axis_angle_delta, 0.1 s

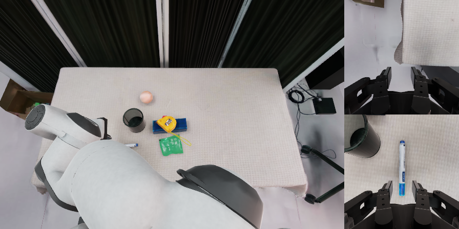R 343 259 90, 3 -25 -97, -99 -15 1, 35. L 219 586 234, 0 2 -100, 9 -100 -2, 35. Camera 198 1 840, 36 0 -93, 6 -100 2

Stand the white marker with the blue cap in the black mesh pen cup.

right position: 0.2 -0.1 0.4; rotation: -0.04 -0.96 -0.29 0.8; gripper: 3.5
left position: -0.3 -0.1 0.4; rotation: -0.65 0.25 -0.72 1.5
